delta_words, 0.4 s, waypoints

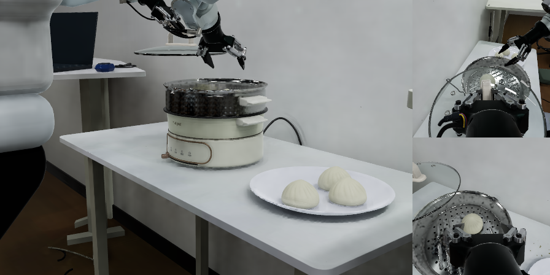R 59 103 1290, 32 66 68, 90 1 -43, 89. L -69 20 1476, 62 66 -43, -57 0 -82, 20. Camera 370, 0 22 97, 100 0 0

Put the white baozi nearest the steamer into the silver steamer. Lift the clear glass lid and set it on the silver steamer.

R right 34 up 2 near 121 tipaway 4 cw 2 tipright 2 open 1 L right 62 down 11 near 73 cw 1 close 20
